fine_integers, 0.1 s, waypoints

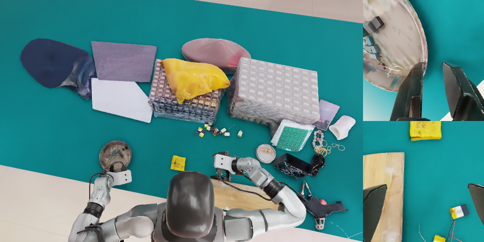R 210 -95 98, 6 66 -75, 100 -9 0, 81. L 144 336 29, 33 8 -94, -91 -22 -34, 19. Camera 32 39 1017, 37 2 -93, 9 -100 1
20971,-9524,9798,-18885,-17220,-7178,8103,14407,33575,2855,-22382,17644,-3146,1943

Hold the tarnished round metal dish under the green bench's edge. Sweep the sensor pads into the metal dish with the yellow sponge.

20920,-9545,9749,-18881,-17371,-7117,8180,14994,33718,5606,-21991,17582,-3592,3335
